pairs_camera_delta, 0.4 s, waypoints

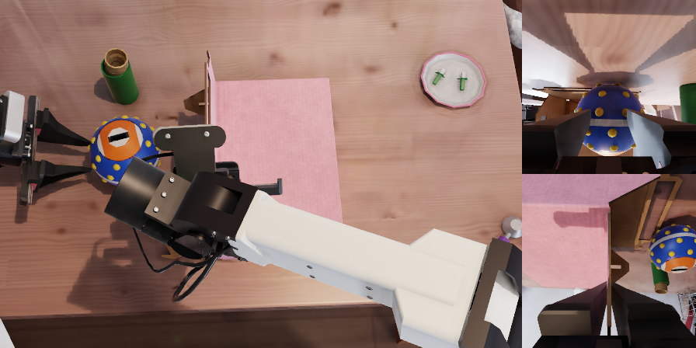R -61 0 769, 1 -30 95, -100 5 2, 3. L -264 -26 919, 89 13 45, -7 -91 40, 41. Camera 885, 0 -39 -92

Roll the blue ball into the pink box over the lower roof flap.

R: position x=+0 y=+0 z=+0 rotation rx=-0.2 ry=+0.0 rz=-0.1 grip=-3 | L: position x=+26 y=-4 z=+3 rotation rx=+0.7 ry=-0.5 rz=-0.4 grip=+1
